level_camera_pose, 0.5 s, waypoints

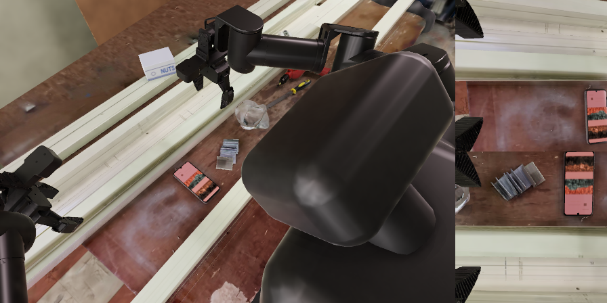R -53 689 646, -10 100 0, -74 -7 67, 98. L -403 682 266, 15 94 29, 75 8 -66, 99. Camera 882, 0 84 54, 100 0 0
R487672411490600500426493567098 L399671316515594529575508434099

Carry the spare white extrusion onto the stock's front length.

R487672412490600500426493567098 L400672315516595528575507434098
